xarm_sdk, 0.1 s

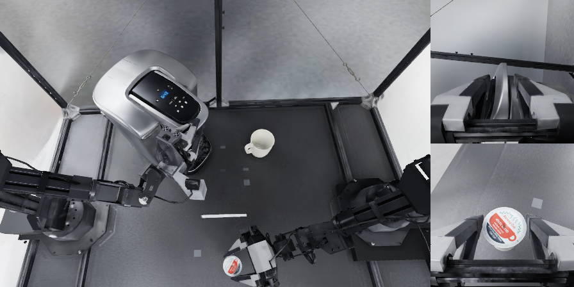R -144 -12 95, -25 81 -52, 95 30 1, 49. L 171 63 296, 82 -57 -1, -8 -10 -99, 28. Camera -143 18 841, 44 0 -90, -3 -100 -2
right.set_servo_cartesian([-144.3, -11.9, 95.5, 179.0, -58.4, 108.6])
right.set_gripper_position(699)
left.set_servo_cartesian([171.1, 63.0, 296.2, -90.6, -7.7, -124.5])
left.set_gripper_position(401)

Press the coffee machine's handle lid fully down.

right.set_servo_cartesian([-147.1, -10.9, 104.2, 178.8, -59.4, 109.0])
right.set_gripper_position(576)
left.set_servo_cartesian([171.1, 63.0, 296.3, -90.5, -7.6, -124.6])
left.set_gripper_position(398)
